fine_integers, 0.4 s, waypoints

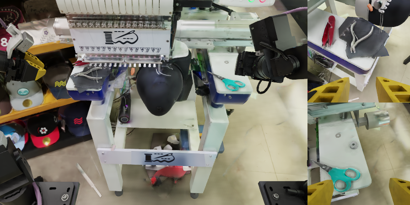R 332 -257 107, 77 -20 -60, -24 -97 1, 63. L 358 373 86, 38 -74 -55, -88 -47 2, 30. Camera -193 33 510, 69 0 -72, 0 -100 0
33250,-25690,10739,26902,-3256,13364,6274,35792,37271,8578,20596,-12282,10911,2974

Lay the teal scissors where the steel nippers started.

done
